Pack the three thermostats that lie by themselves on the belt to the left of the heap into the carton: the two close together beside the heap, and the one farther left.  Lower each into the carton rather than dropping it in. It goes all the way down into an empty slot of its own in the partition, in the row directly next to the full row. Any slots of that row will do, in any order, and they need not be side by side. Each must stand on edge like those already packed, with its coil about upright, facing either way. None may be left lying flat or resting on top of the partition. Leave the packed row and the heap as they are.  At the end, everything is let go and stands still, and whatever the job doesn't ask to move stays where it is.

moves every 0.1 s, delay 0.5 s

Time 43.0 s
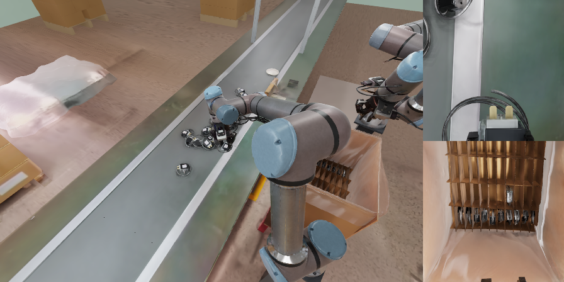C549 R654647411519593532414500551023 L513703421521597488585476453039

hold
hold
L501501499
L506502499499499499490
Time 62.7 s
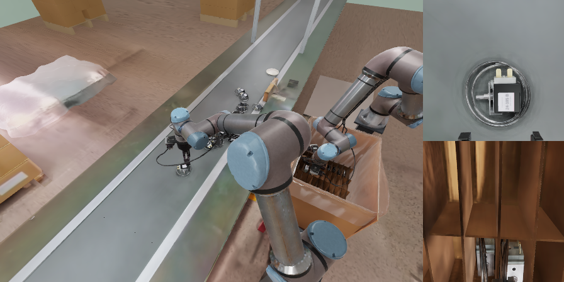C549 R647769432517592534413498549005 L462718410501600500487500599053

R499504499
R499504499
R499504499
R499504499
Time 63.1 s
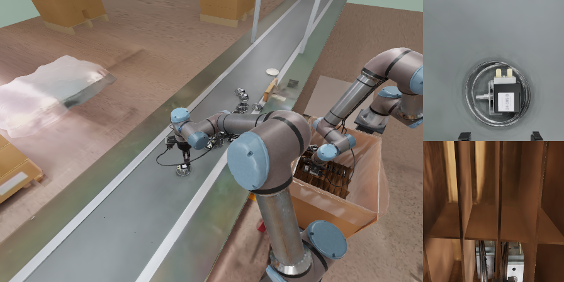C549 R647770432517592534413498549005 L462718410501600500487500599053

R499504499
R499503499
R499502499
R499501499
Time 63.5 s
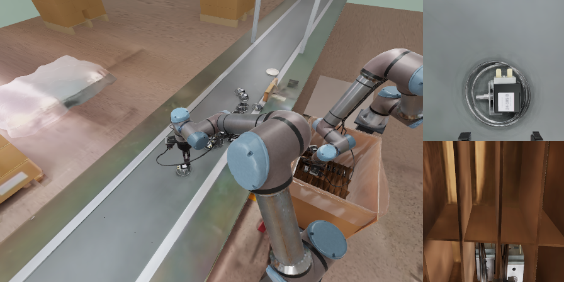C549 R647771432517592534413498549005 L462718410501600500487500599053

hold
hold
hold
hold
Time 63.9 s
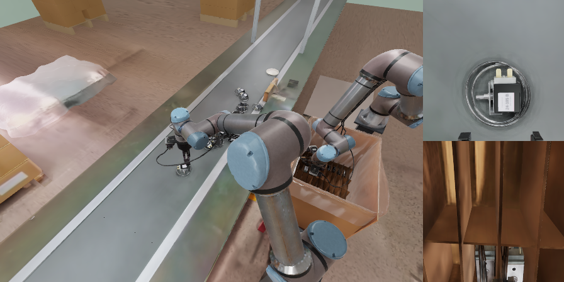C549 R647772432517592534413498549005 L462718410501600500487500599053

hold
R500500500500500500519
R500500500500500500519
R500499500500500500519
R500498500500500500519
R500487500500500500509
R500476500
R501453495
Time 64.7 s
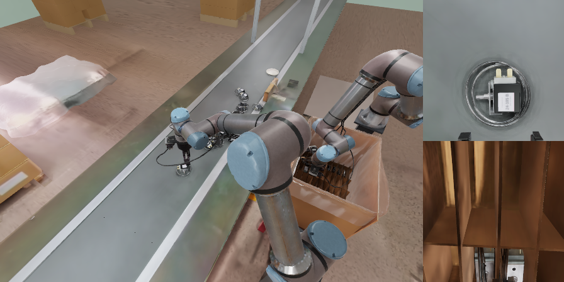C549 R647772432517592534413498549005 L462718410501600500487500599053

R503434492
R505419488
R506410485
R505429488
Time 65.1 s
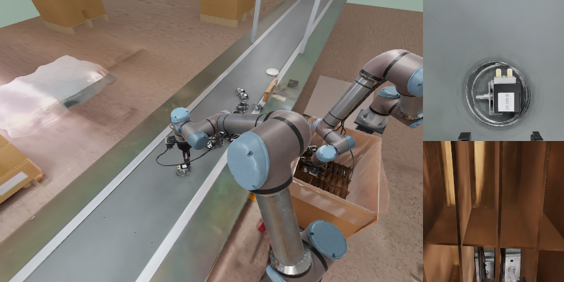C549 R647770432517593534413498549024 L462718410501600500487500599053

R504426487
R504424487
R505416486499501500500
R505408484
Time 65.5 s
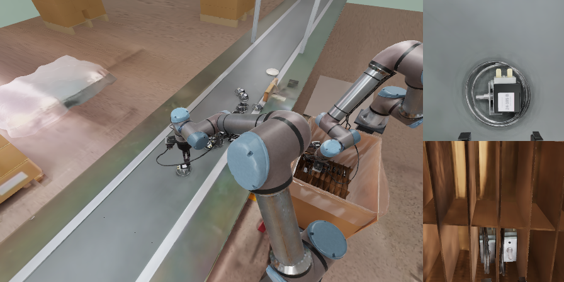C549 R647755430517592534413498549024 L462718410501600500487500599053

R504428488
R505426487
R505423487
R505415485
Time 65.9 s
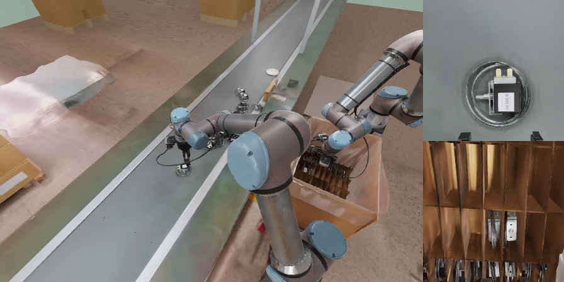C549 R648737427517592534413498549024 L462718410501600500487500599053

R505408484500501499500
R505428488
R505426488
R505423487
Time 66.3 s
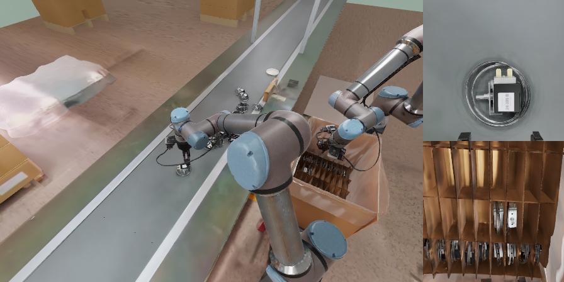C549 R649718424518593533413499550024 L462718410501600500487500599053

R505416486
R506408484
R505428488
R505426488
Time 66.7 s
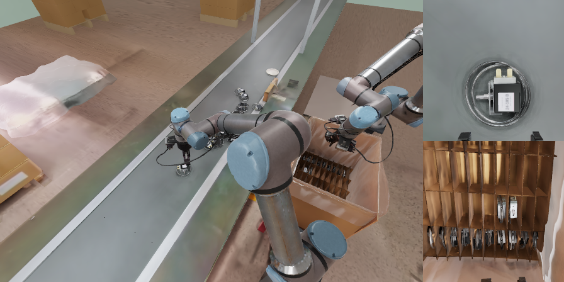C549 R650698420519593533414499551024 L462718410501600500487500599053

R505423487
R505416486499501499500
R506409484
R505428488
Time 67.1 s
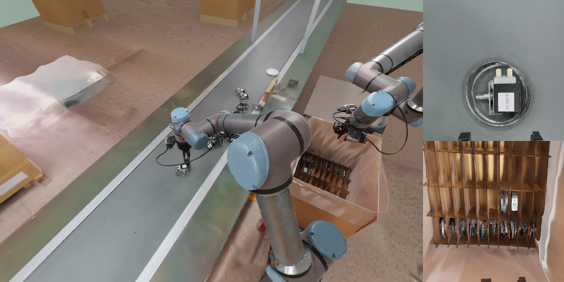C549 R651679417519592533414499551024 L462718410501600500487500599053

R504450492
R503472496
R502486498
R501493499
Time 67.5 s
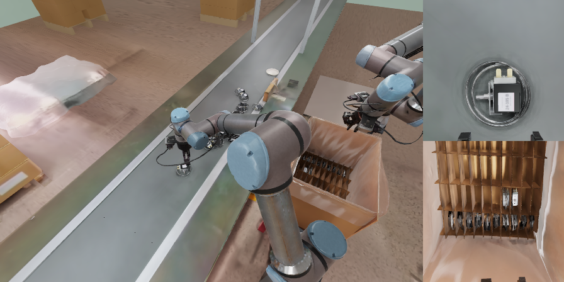C549 R652660413519592533414500551024 L462718410501600500487500599053

R500498500
R500500500
R500502500
R500503500
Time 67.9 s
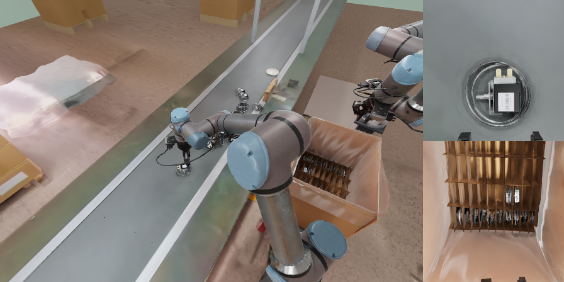C549 R653649411520593532414501552024 L462718410501600500487500599053

R500503500
R500503500
R500502501
hold
